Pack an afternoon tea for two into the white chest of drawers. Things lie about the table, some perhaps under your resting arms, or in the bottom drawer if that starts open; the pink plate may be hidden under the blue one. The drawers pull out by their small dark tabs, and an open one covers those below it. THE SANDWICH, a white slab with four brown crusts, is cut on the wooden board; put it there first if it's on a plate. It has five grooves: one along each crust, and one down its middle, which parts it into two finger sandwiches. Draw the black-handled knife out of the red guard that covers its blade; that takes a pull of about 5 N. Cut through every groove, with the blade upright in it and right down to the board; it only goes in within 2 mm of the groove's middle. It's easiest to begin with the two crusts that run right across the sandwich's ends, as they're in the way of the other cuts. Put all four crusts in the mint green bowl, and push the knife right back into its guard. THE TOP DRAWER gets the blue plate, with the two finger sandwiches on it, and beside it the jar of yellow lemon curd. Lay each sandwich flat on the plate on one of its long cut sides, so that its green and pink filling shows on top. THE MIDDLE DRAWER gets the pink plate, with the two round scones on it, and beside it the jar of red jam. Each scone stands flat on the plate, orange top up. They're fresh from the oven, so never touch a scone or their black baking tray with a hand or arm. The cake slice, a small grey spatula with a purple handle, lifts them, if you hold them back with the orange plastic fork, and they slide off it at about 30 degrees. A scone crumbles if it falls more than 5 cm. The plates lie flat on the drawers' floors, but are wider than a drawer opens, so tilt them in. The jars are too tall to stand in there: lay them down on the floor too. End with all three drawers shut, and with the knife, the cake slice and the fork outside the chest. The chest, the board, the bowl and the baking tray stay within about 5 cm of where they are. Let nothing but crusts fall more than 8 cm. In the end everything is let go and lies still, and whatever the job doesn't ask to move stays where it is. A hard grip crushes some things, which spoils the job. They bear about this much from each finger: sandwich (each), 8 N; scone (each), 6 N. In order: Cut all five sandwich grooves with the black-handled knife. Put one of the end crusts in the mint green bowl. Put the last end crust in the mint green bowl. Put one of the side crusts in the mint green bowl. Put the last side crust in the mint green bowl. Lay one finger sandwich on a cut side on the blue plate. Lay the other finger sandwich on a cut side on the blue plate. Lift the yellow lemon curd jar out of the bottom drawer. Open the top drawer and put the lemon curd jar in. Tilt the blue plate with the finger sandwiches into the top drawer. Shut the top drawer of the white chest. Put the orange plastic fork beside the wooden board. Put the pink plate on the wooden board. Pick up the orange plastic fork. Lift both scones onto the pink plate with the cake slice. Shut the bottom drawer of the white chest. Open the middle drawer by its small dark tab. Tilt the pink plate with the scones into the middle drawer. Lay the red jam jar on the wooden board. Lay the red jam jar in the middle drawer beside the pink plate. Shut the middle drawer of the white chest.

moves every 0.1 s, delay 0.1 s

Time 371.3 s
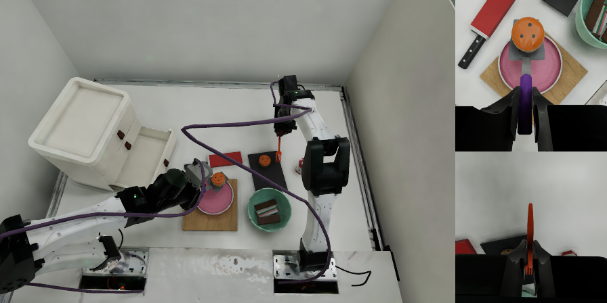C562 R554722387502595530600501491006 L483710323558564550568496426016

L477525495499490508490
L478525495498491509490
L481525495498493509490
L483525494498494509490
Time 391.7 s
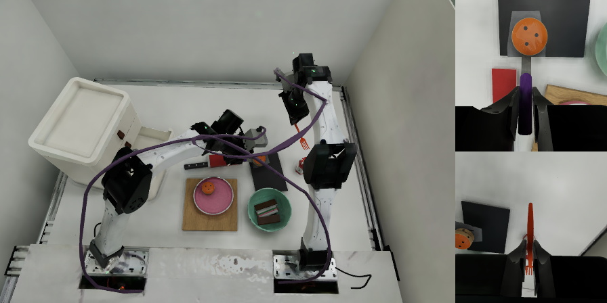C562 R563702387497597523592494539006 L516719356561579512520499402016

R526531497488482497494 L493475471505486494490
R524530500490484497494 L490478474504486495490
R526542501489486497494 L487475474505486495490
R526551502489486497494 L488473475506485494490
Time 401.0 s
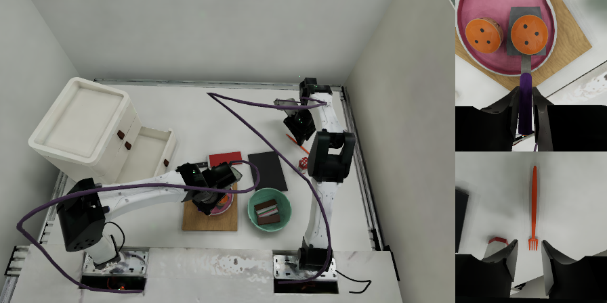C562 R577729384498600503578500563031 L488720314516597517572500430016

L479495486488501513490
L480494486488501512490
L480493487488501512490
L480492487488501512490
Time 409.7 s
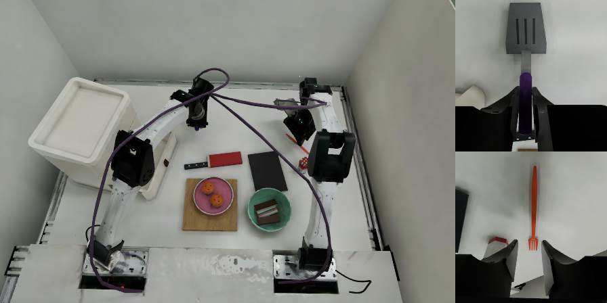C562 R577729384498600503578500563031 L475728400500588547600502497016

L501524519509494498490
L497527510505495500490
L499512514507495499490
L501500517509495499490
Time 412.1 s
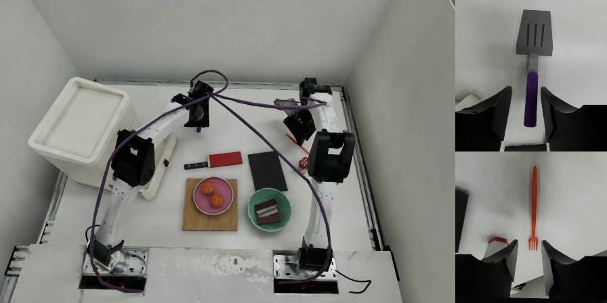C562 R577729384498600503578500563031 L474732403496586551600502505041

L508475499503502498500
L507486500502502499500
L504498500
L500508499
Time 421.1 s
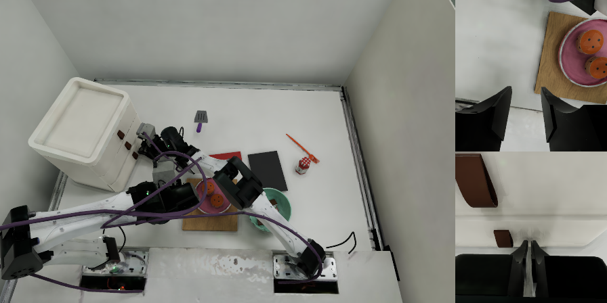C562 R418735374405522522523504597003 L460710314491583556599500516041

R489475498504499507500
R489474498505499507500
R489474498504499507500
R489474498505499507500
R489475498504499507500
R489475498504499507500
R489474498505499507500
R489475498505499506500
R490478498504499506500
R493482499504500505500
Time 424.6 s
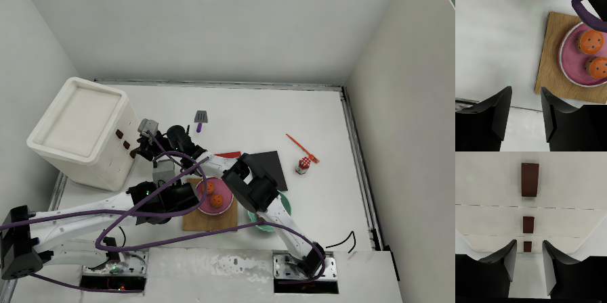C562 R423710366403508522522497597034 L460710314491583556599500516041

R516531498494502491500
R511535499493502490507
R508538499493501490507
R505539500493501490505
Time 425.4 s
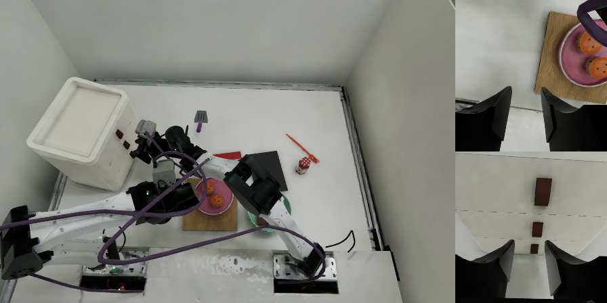C562 R422707362403509521520497598041 L460710314491583556599500516041

R510536508494503491500
R510535508494503491500
R510535508494503491500
R509533508495503492500
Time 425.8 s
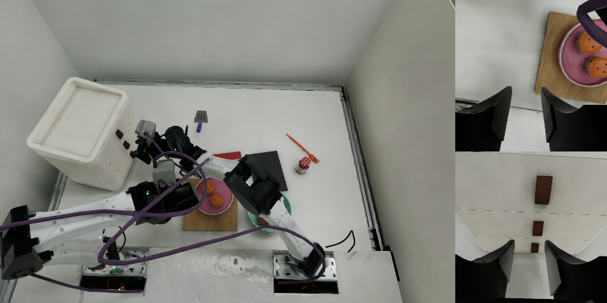C562 R423708362403510521521498598041 L460710314491583556599500516041

R508530507496502493500
R506525505497501495500
R505522505497501496500
R504518505498501497500
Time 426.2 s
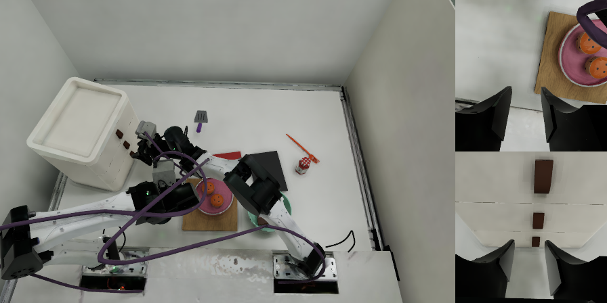C562 R423711362403515521522501598041 L460710314491583556599500516041

R503513504
R502505503
R500497501
R499495500
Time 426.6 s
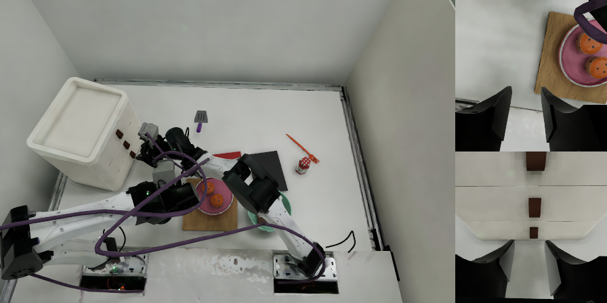C562 R425716363404519522523502597041 L460710314491583556599500516041

R499495499
R499495499
R499495499
R499495499
R499495500
R499495500
R499496500
R491508501499499498500
R485520503497499496500
R484523503497499495500
R483528501495499494500
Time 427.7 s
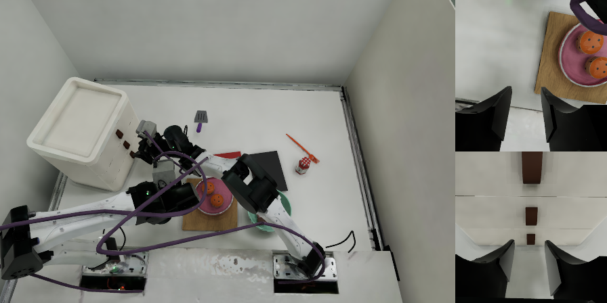C562 R423714365404516522523501597041 L460710314491583556599500516041

R483527499495499493500
R485519498496499495500
R483501496499499498500
R483489494501499501500
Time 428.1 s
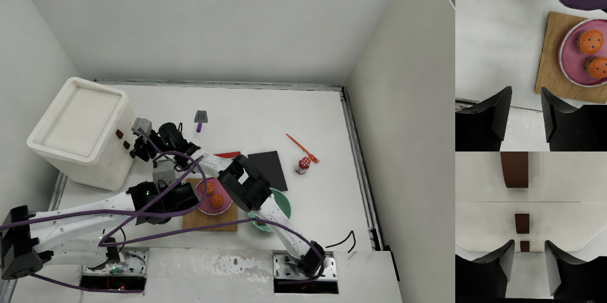C562 R418717369404517522523501597041 L460710314491583556599500516041

R485491493
R489499492
R494512491497499497500
R496516492497499496500
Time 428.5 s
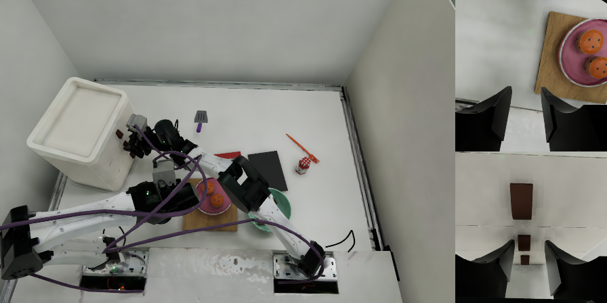C562 R415710369403513522522499597041 L460710314491583556599500516041

R496516493497499496500
R496515493497499496500
R497511494498499497500
R499505497
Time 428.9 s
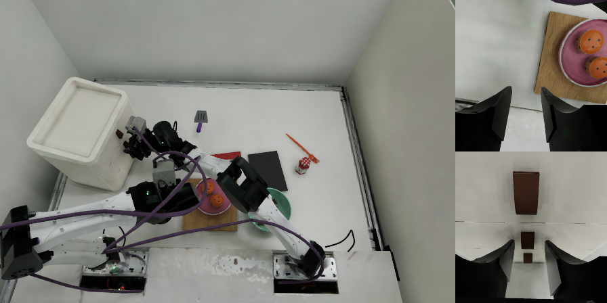C562 R414714368404516521522500598041 L460710314491583556599500516041

hold
R501496502
R501496502
R501496502
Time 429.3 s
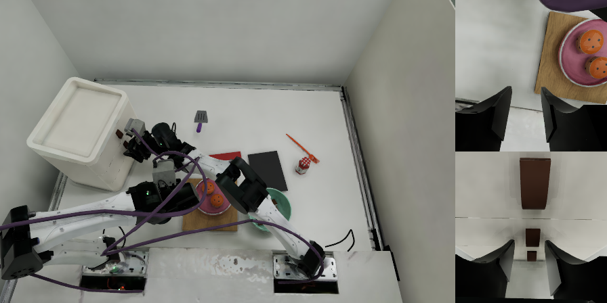C562 R414715367404518521521501598041 L460710314491583556599500516041

R501496502
R501496502
R501496502
R501496502
R500496502
R500496501
R500496500500500501465
R500496500500500501465
R499497500500500501476
R499497499500500501491
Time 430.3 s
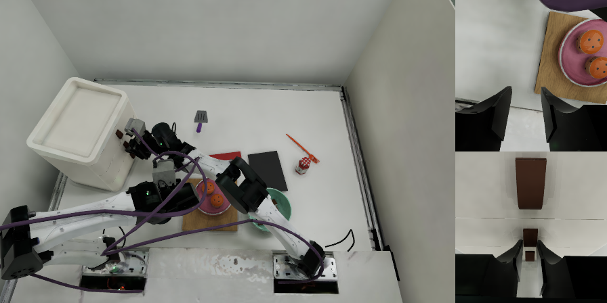C562 R414715367404518522522500598017 L460710314491583556599500516041

R499497499500500501491
R500497499500500501491
R514484498502499504490
R528472496505499507490
R540475490504499506490
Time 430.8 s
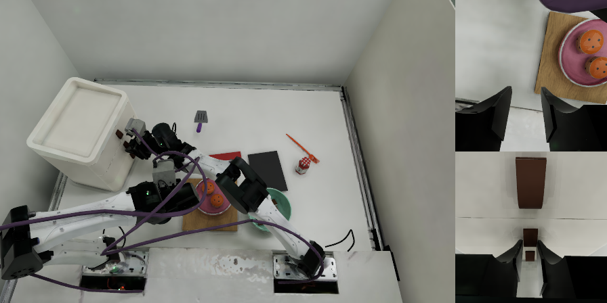C562 R415715367404517522522500598017 L460710314491583556599500516041

R545477488504498504490
R544478488504498504490
R543479488504498504490
R544481488504498504490
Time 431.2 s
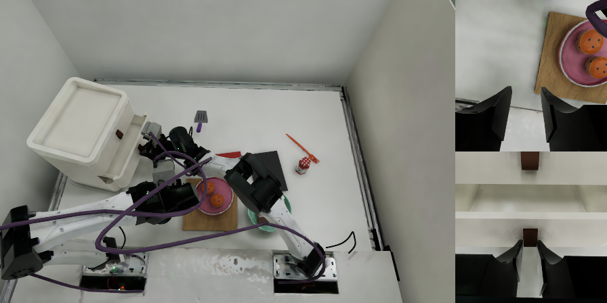C562 R429716364404517522523501597017 L460710314491583556599500516041

R544482488503498503490
R538483489503498503490
R532484491503498502490
R526486493502499502490
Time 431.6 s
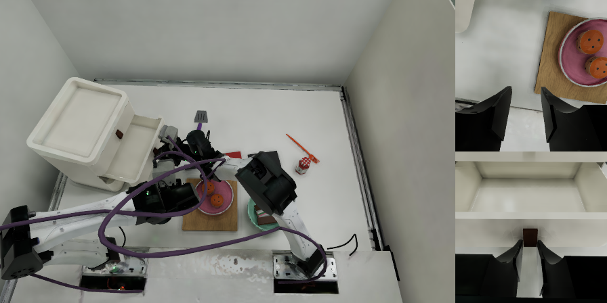C562 R442716361404518522523501597017 L460710314491583556599500516041

R523488493
R517488495
R511488496
R505492499501499501490
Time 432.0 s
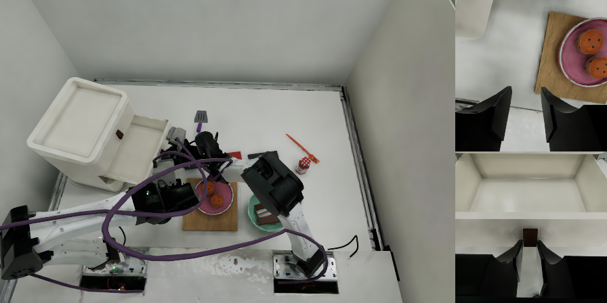C562 R447716360404518522523501597017 L460710314491583556599500516041

R504498500
R504497500501499500524
R504497500501499500524
R504497500501499500521
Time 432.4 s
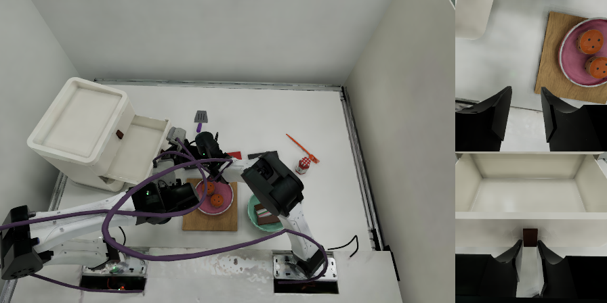C562 R447716360404518522523501597028 L460710314491583556599500516041

R504497500
R504497500
R504497500
R503498499
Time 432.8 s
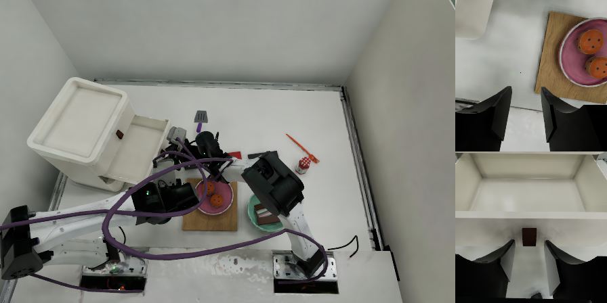C562 R447716360404518522523501597039 L460710314491583556599500516041

R502498498
R501498497
R507488496
R513478495
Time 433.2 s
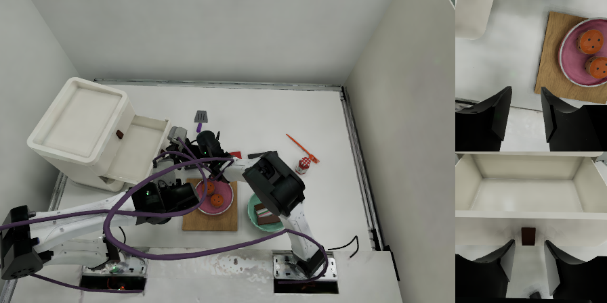C562 R448715360404517522522500598039 L460710314491583556599500516041

R512480496
R508488499
R503503500497500498500
R501518498495500496500
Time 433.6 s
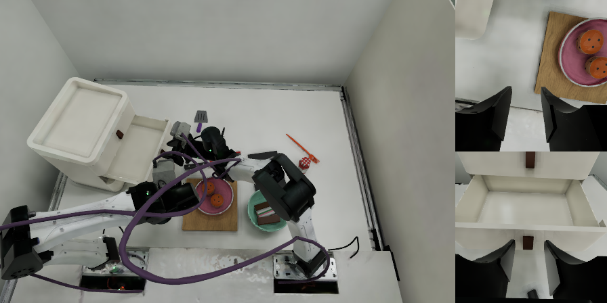C562 R451704359403513522522497598039 L460710314491583556599500516041

R501520498495500496500
R501520499495500496500
R501519499495500496500
R501517499495501497500
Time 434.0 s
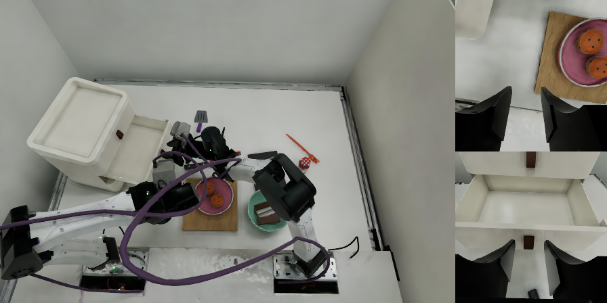C562 R451705359403514522522498598039 L460710314491583556599500516041

R501515500496501497500
R500512500497501498500
R500508500
R500503501
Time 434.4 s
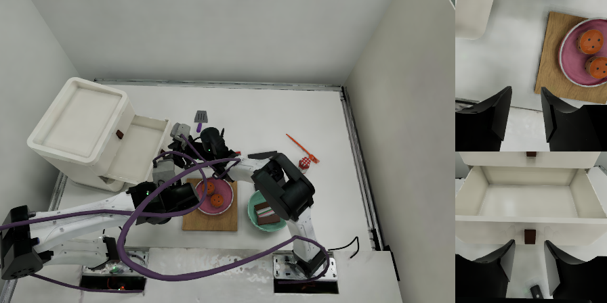C562 R451709359404517521521500598039 L460710314491583556599500516041

hold
R500497501
R499497501
R499497501
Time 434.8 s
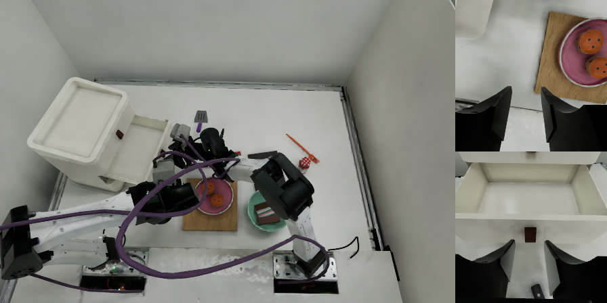C562 R451709359404518521522501598039 L460710314491583556599500516041

R499497501
R499497500
R499498500
R499498500
R499498500
R507495502501506502500
R515492503502512503500
R528494498501519502500
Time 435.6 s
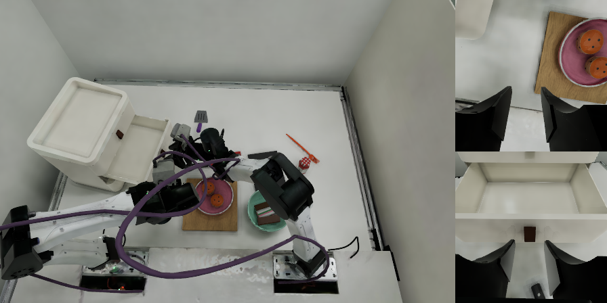C562 R451710359404518522522502597039 L460710314491583556599500516041

R537487495501523503500
R531472498504520505500
R529467497505519507505
R530471495504520506505
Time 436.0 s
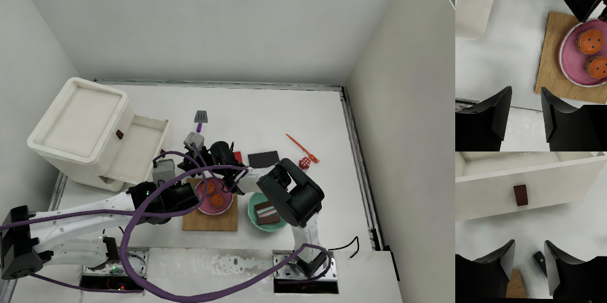C562 R464716356412524540542505590040 L460710314491583556599500516041

R528481492502517504500
R531484491501519503500
R532483493502520504500
R530484494502518504500
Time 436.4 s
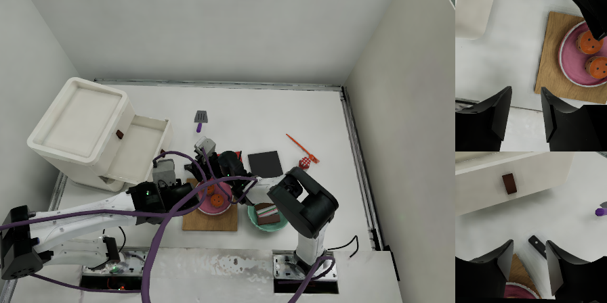C562 R474716353420526554557506582044 L460710314491583556599500516041

R533485494502519503500
R535484496502520503500
R531485495501518502500
R534486495501519502506
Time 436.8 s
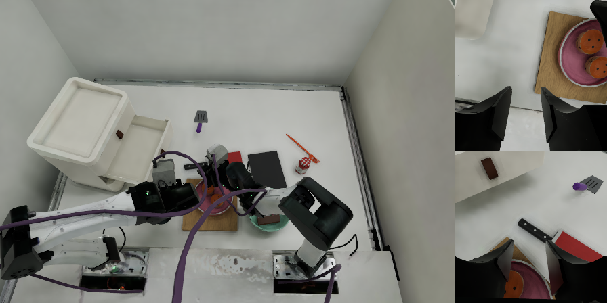C562 R485716349431528567571506570044 L460710314491583556599500516041

R537489495500520501506
R534496494498517500505
R539499493497519498500
R541499494497521498500
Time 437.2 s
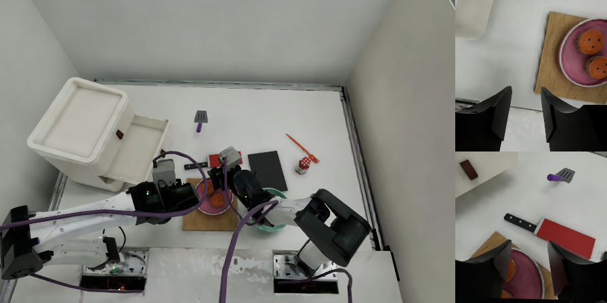C562 R495714348443528578582507557050 L460710314491583556599500516041

R536501494497517498500
R540502494497519498500
R543503495497521497500
R537504495497518497500
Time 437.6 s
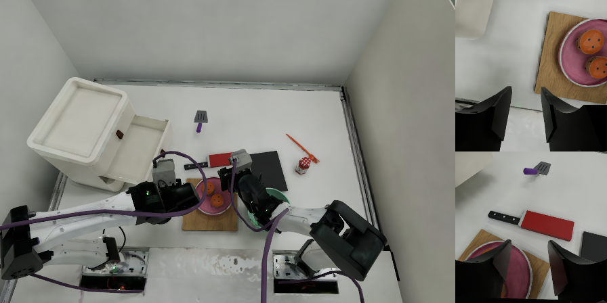C562 R505713346457530585590508543050 L460710314491583556599500516041

R541502495497519497506
R544502496497520497506
R539505495496517497505
R544504497497519497500
